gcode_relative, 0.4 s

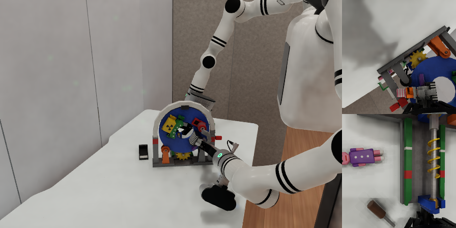R 433 -202 18, 31 14 -94, 86 39 34, 14. L 267 13 110, 50 -84 -21, 79 34 52, 11. Camera 117 763 515, 32 -88 -37, -94 -34 0

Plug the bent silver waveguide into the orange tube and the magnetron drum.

T1 G91 G1 X0.0 Y0.0 Z0.0 A0.0 B0.0 C0.0 S0.0
T2 G91 G1 X3.0 Y-7.7 Z0.0 A0.1 B0.6 C0.6 S0.0
